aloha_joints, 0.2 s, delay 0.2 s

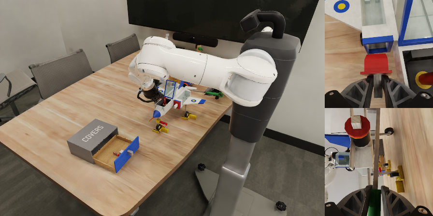R joints -68 -13 4 -72 119 29 77, 274 -300 87, 48 88 -6, -12 0 -99, 14. L joints -14 -68 42 -79 -68 13 -41, 460 1 123, -4 -48 -88, -100 10 -1, 10. Camera -65 823 744, 42 -71 -56, -86 -51 0
[-0.240, -1.181, 0.732, -1.371, -1.181, 0.219, -0.717, 0.12, -1.179, -0.224, 0.067, -1.260, 2.081, 0.515, 1.352, 0.17]

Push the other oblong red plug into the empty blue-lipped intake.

[-0.234, -1.196, 0.724, -1.368, -1.189, 0.230, -0.707, 0.00, -1.179, -0.224, 0.067, -1.260, 2.081, 0.515, 1.352, 0.00]
